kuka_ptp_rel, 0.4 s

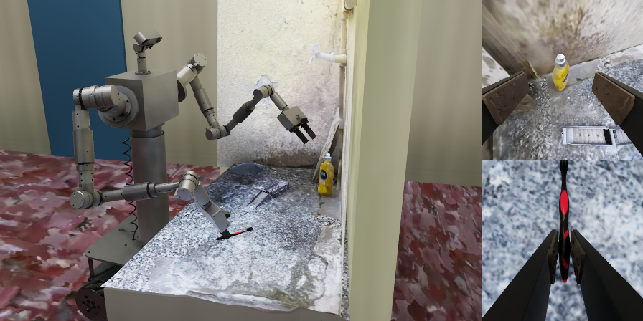R joints 103 -91 -80 -93 40 83 -39, 460 -301 16, 30 35 -89, 76 -65 -1, 13. L joints 45 116 -97 -97 9 86 -8, 649 259 259, 71 -17 -68, -22 -98 1, 78. Camera 1024 -1675 859, -32 88 -34, 94 34 0

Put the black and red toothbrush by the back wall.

R: PTP_REL {A1 1.05, A2 0.87, A3 1.01, A4 -3.52, A5 0.55, A6 4.26, A7 2.35}
R: GRIP(8.7)
L: GRIP(77.9)
